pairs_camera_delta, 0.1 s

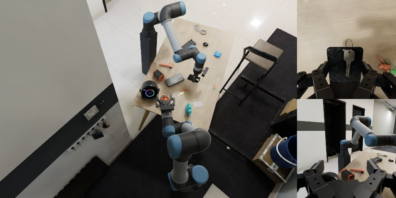R 114 -33 1411, -9 -88 46, 100 -8 3, 85. L 431 -189 1757, 4 49 87, -53 75 -40, 64. Camera 1562, -1 -45 -89

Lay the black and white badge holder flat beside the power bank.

R: position x=+0 y=+0 z=+0 rotation rx=+0.1 ry=+0.0 rz=+0.0 grip=+1 | L: position x=+1 y=+17 z=+32 rotation rx=+2.4 ry=-2.2 rz=-0.6 grip=-40
